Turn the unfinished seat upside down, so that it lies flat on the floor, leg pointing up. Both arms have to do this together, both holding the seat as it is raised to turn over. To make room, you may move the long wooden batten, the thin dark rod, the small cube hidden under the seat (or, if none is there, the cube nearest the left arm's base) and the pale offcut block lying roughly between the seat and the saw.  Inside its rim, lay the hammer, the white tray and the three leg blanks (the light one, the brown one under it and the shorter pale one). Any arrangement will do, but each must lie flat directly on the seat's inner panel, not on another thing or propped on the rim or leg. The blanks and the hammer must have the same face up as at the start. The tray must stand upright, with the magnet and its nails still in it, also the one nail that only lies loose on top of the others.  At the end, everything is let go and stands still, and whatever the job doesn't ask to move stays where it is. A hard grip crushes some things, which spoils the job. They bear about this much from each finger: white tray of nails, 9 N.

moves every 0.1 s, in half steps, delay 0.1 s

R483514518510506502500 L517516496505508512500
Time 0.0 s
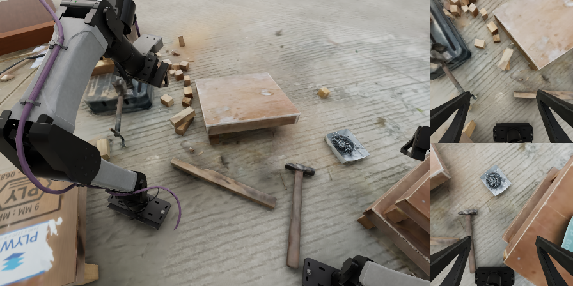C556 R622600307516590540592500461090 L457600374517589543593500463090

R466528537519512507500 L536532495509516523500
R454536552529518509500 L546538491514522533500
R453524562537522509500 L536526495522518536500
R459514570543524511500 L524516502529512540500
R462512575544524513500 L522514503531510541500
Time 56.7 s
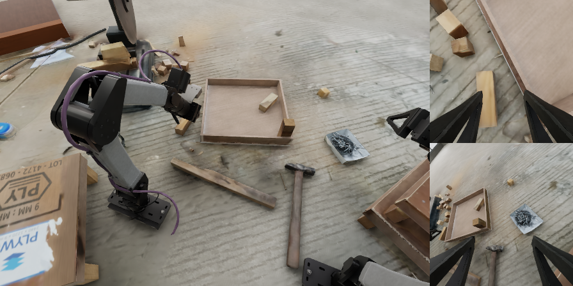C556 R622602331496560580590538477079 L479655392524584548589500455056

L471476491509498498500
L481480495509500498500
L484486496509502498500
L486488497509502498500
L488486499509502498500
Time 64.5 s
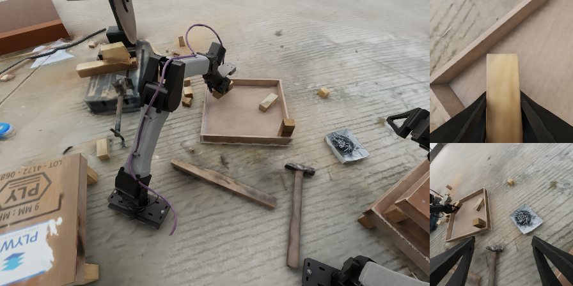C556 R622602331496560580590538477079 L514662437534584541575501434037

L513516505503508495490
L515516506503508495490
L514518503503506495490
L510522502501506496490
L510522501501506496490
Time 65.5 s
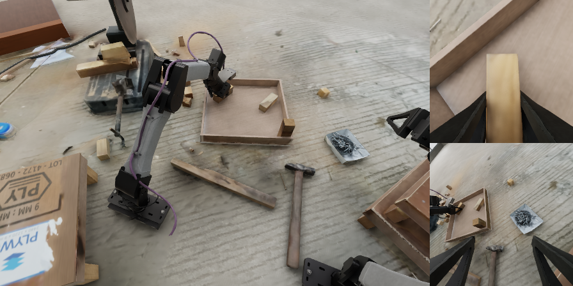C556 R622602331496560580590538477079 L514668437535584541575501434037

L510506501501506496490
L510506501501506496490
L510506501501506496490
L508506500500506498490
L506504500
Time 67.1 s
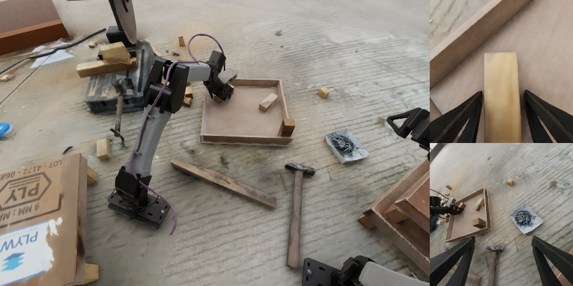C556 R622602331496560580590538477079 L516670437537584540573500431056

L491404496
L473390485502498500500
L456380477504496501500
L439386466504494501500
L422410458501492502500
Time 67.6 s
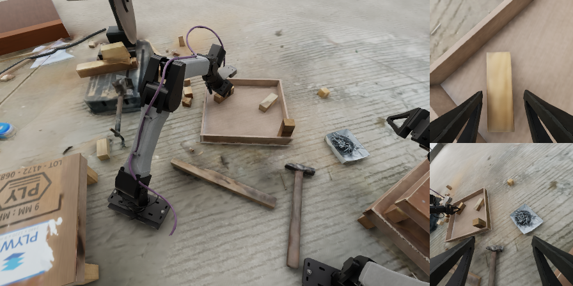C556 R622602331496560580590538477079 L514661434536585538572500431056

L410436455497490503500
L408452454497490505500
L411454453497490505500
L416450450499492504500
L418446450501490504500
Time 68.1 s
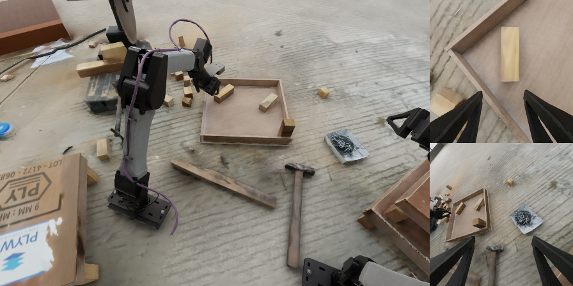C556 R622602331496560580590538477079 L499654426532587537576500435056

L415448452501490502500
L415452452501488504500
L414458449499488504500
L414462447499488504500
L413462445499488504500
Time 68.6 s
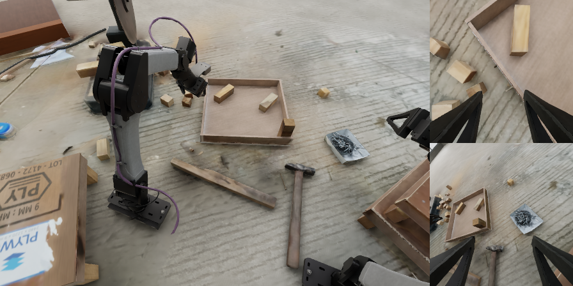C556 R622602331496560580590538477079 L485648417528588538580500440056

L413464443499486504500
L415464443499486506500
L418468442497484505500
L416472442497484505500
L412476439495482505500
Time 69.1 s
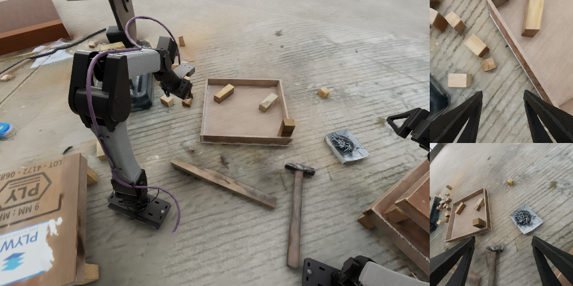C556 R622602331496560580590538477079 L470644409524589539584501446056

L411476436495482505500
L415476437495482505500
L417478436495482505500
L418480434495480505500
L418484432493480504500
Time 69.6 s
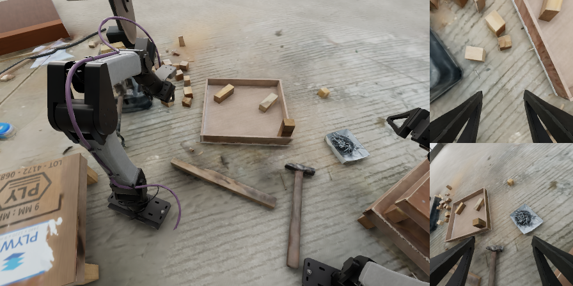C556 R622602331496560580590538477079 L454641400518590539590501457056

L419484430493478504500
L421486430493478504500
L422488426491476504500
L422488426491476504500
L424490427491474504500
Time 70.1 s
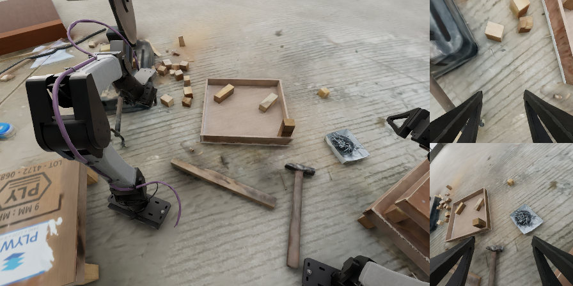C556 R622602331496560580590538477079 L439638391511591539596501471056

L424490425489474503500
L427492424489474503500
L427494424489472503500
L429496422489472503500
L429496422487470503500
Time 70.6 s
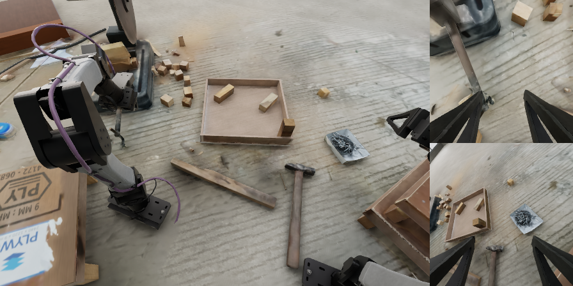C556 R622602331496560580590538477079 L423636381504593537599500488056

L431498423487470501500
L431500423487470501500
L433500423489470501500
L435500424489470501500
L437504424489468501500
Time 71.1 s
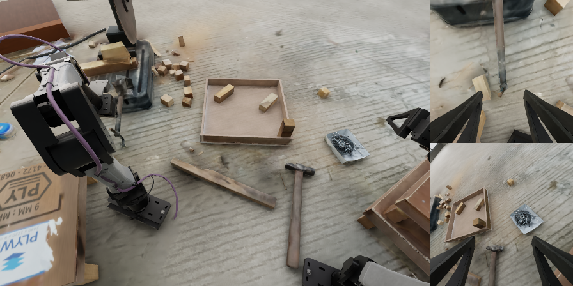C556 R622602331496560580590538477079 L408636370497595532600500509056

L439510425490468499500
L447530433492472500500
L456550439492474500500
L476568457492484500500
L485564478495490503500
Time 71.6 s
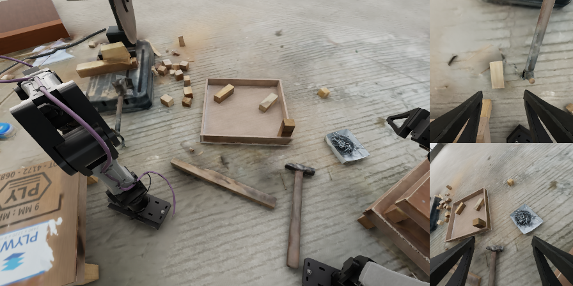C556 R622602331496560580590538477079 L396641360493596528596499528056

L490556491499496504500
L489534493500496506500
L489526495500496506500
L491524494
L496528491
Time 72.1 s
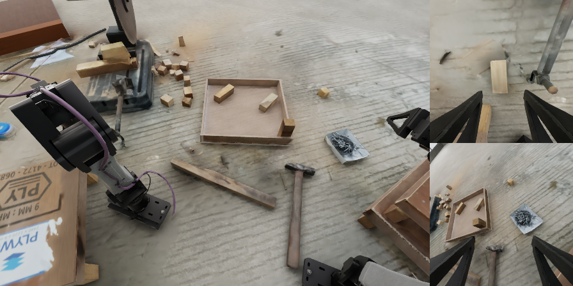C556 R622602331496560580590538477079 L395650360492596528595499530056

L499528489
L499524489496498501500
L499522489
L499524487
L502524486
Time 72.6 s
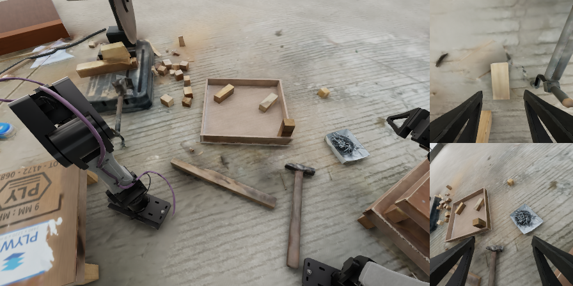C556 R622602331496560580590538477079 L394654360492596528595499530056

L502518486
L502512486
L502506484
L504506483
L504508483
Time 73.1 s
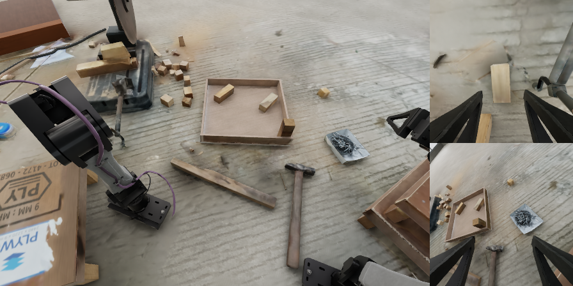C556 R622602331496560580590538477079 L394656361491595529595500530056

L504506483
L504504484
L502500490
L502498492
L501496496
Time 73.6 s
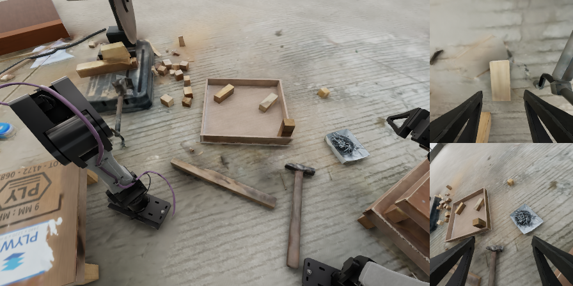C556 R622602331496560580590538477079 L394657359492596527595500530056

L500494498
L500496500
hold
hold
hold
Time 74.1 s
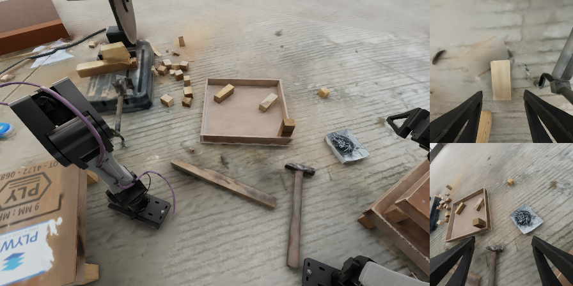C556 R622602331496560580590538477079 L394657359491596527595501530056

L496516499502498492500
L492532500505496487500
L490548499506496483500
L495558505505498481500
L497542512508502485500
L498534518508502492500
L499532518507504496500
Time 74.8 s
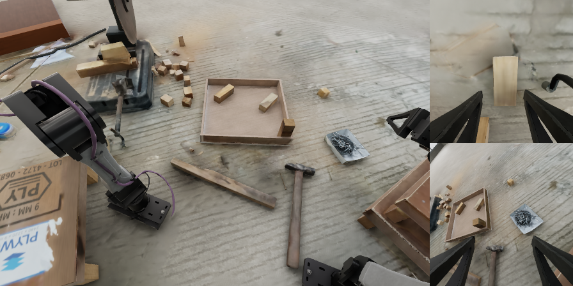C556 R622602331496560580590538477079 L393664357498596527594493535056

L502536517505504497500
L503532513
L503528513
L500524515
L503526513
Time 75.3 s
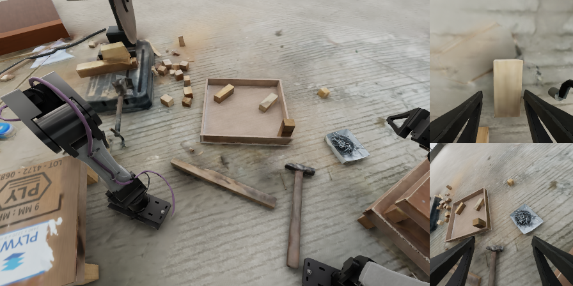C556 R622602331496560580590538477079 L392668358498596528594492534056

L505528514
L505526512
L505520512
L506516510
L506512510
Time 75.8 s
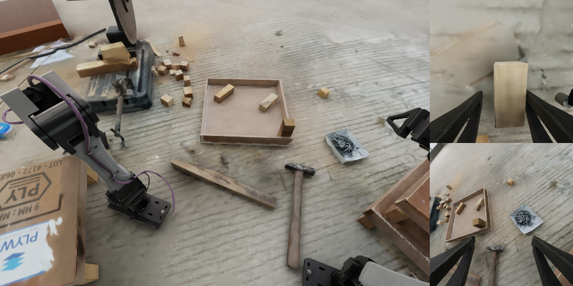C556 R622602331496560580590538477079 L392671359497596528594493534056

L508512508
L508512508
L508512508
L509510506
L505504505
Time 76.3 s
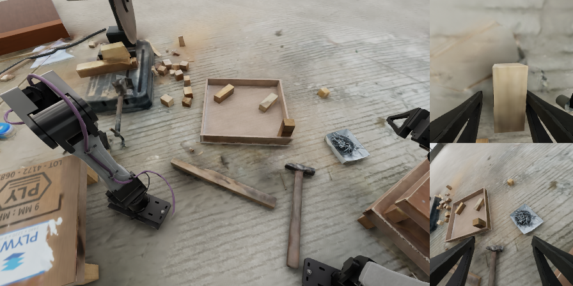C556 R622602331496560580590538477079 L392672359498596528594492534056

L503502503
hold
hold
hold
hold
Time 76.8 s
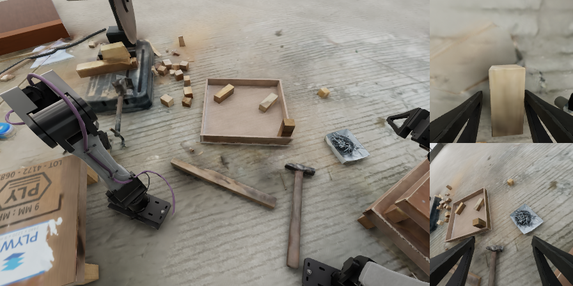C556 R622602331496560580590538477079 L392672360499596529594491533056

L500500498500498500460
L500500498500498500460
L496498499500498502463
L495498497497498503464
L495498497498498501464
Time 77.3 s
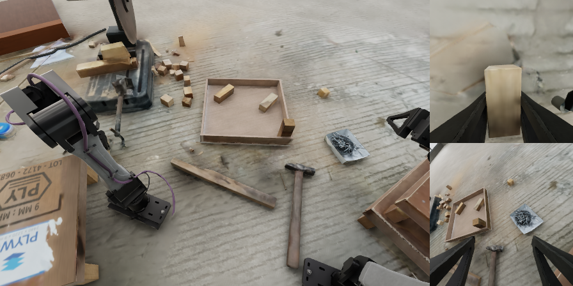C556 R622602331496560580590538477079 L393672360501595530594489532038

L495498497
L495472497
L495448497
L494418500
L495396505
L499388506
L508394500502502499490
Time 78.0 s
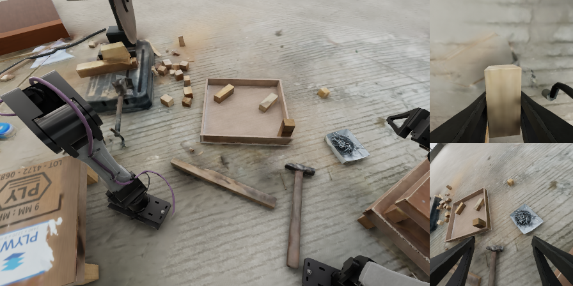C556 R622602331496560580590538477079 L391663360498595530594492534038

L519398497499504496490
L526400496499506496490
L538402504499512496490
L548404506499516496490
L565418512499520498490
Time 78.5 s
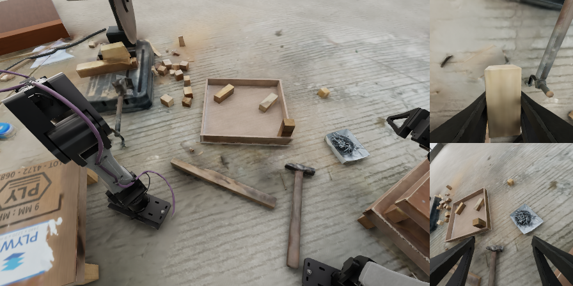C556 R622602331496560580590538477079 L393645362498595530595492531038

L574428517499524498490
L583444521499528498490
L585454524500528498490
L584464526502528500490
L584470527504528501490
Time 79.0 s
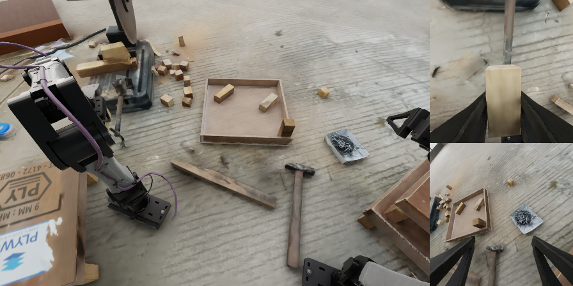C556 R622602331496560580590538477079 L408637367505596528599491513038

L581474531503528503490
L578480532503528503490
L578484534505528503490
L577486536506528501490
L575490540506526501490
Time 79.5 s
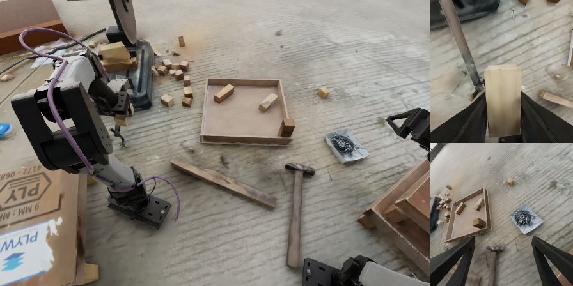C556 R622602331496560580590538477079 L426636373510596525599492491037

L574494541506526501490
L573496547506524501490
L574494552508524500490
L575494554510524501490
L575494552510522501490
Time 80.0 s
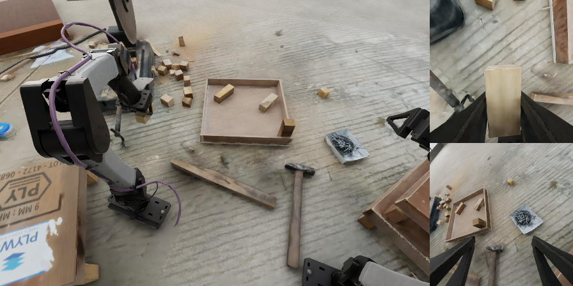C556 R622602331496560580590538477079 L442639379513597521596493472037

L575496552508522500490
L577496555508520500490
L577496555509518498490
L577498553511518499490
L577498553509516498490
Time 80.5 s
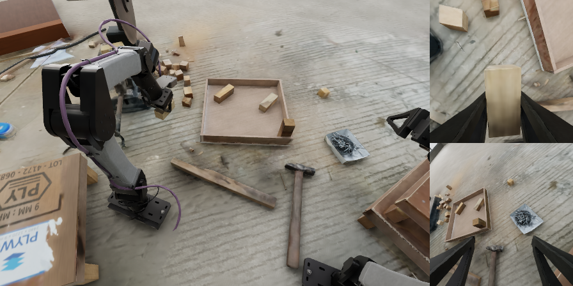C556 R622602331496560580590538477079 L458642386516597519590494457037

L579500553509516498490
L581500554509516498490
L582502552509514498490
L582502552509512498490
L581502554509512498490
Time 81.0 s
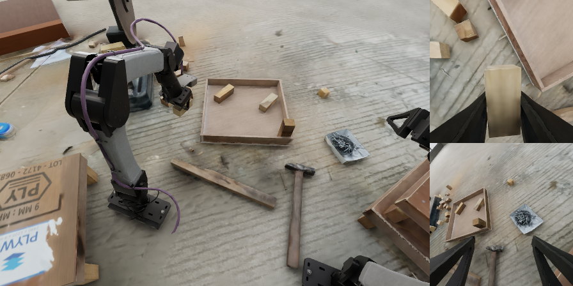C556 R622602331496560580590538477079 L474646393517597518584495446037

L582504552507510498490
L580506551507510498490
L580508549507510498490
L581510547507508498490
L581512547507508498490
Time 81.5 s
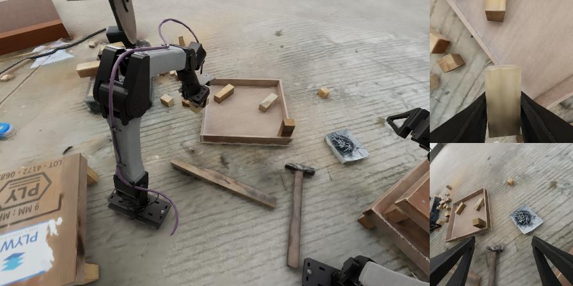C556 R622602331496560580590538477079 L489650401518597518579496439037

L581514545505506497490
L579518545505506497490
L577522544505504497490
L565534537
L552538530
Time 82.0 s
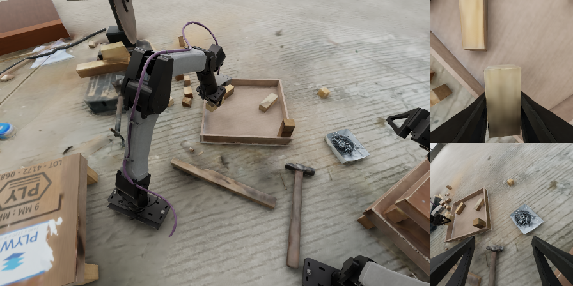C556 R622602331496560580590538477079 L505657408519596518576497435037

L535532523
L523528522
L515520520505500495490
L514518520507502496490
L511520513505502497490
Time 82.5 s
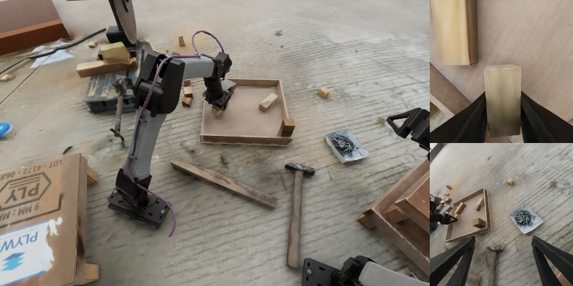C556 R622602331496560580590538477079 L510664410519596518577497436037

L506520508
L503526503
L504526501
L504528501
L504528501
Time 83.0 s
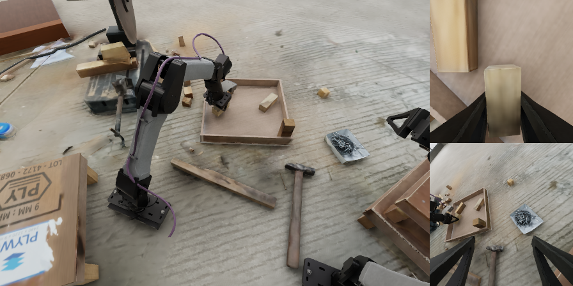C556 R622602331496560580590538477079 L510667411520596520577497436037

L504524501
L504516501
L504512501
L504508501
L504510501
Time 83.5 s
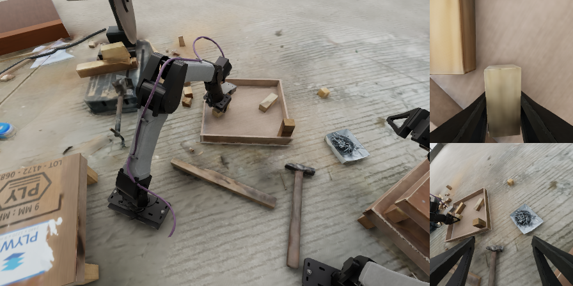C556 R622602331496560580590538477079 L510669412520596520577498436037

L504510501
L502508499
L502506499
L502506500
L502506500
L502506500
L502506500
L502506500
L502506500
L502506500
L502506500
L502506500
L500504500500500500520
L502504500500500500520
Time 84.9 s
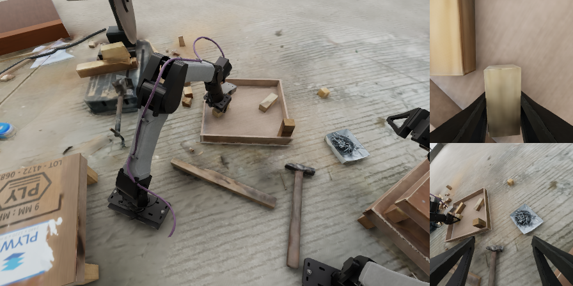C556 R622602331496560580590538477079 L510669412520596520576498436038

L502504500500500500518
L500490500
L498468500
L498450500
L497424497
L496398499
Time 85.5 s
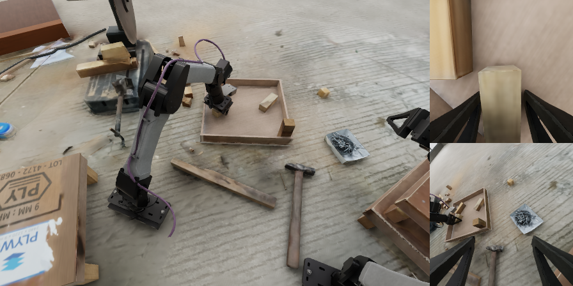C556 R622602331496560580590538477079 L510671412519596519576498435056

L505382487
L511372472505498497500
L523382450506490501500
L535394437507480504500
L539414429507474506500
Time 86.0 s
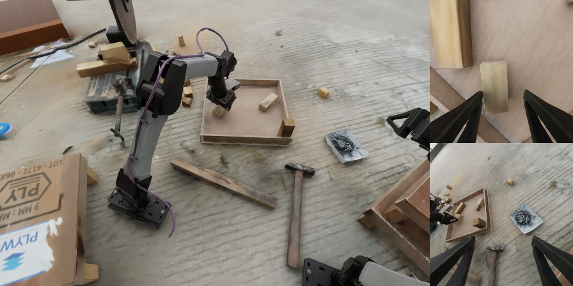C556 R622602331496560580590538477079 L514661407517597518576499435056

L535430428507472506500
L526440430509470504500
L519446433511470505500
L519448433512472503500
L523448434514474502500
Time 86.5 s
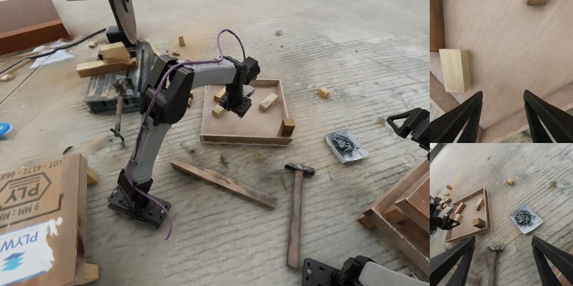C556 R622602331496560580590538477079 L525656392511597522581504442056

L525450434514476502500
L523452436515478500500
L524454438515480498500
L522454438517480498500
L525452440517480496500
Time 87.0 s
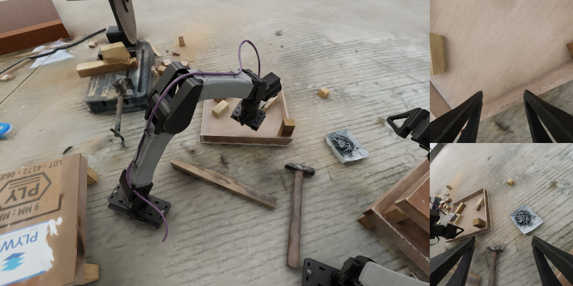C556 R622602331496560580590538477079 L535656377506596527584510447056

L525452440518482494500
L525456440516482494500
L523458444516482494500
L524460444517484492500
L526464445518484492500
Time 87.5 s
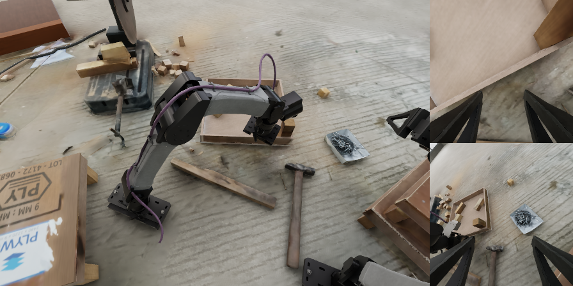C556 R622602331496560580590538477079 L545655362507594534586512450056

L530466446518484492500
L532470446517484490500
L536476449517484490500
L533482451517484492500
L535484451517484492500
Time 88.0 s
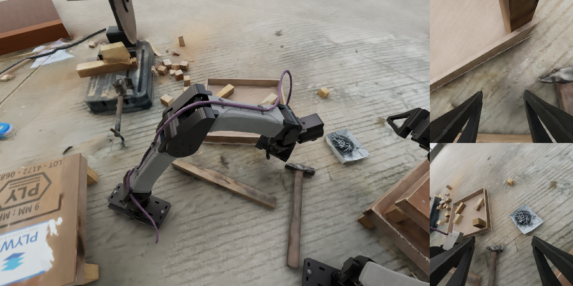C556 R622602331496560580590538477079 L554653347510590541587512453056

L535484451517484490500
L533482451515484489500
L533484453516484487500
L535486453516482487500
L532488455518482488500
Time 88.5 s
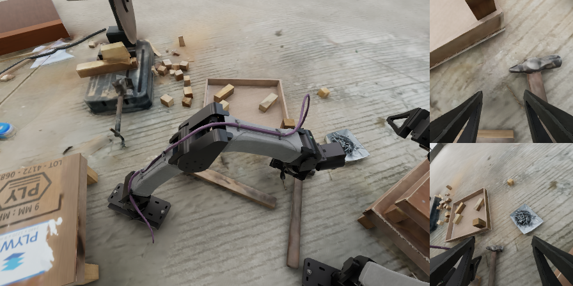C556 R622602331496560580590538477079 L564656333515587547589509456056

L519484476515484491500
L511484482515484491500
L509482488513482491500
L515482489513482489500
L508484494512484493500
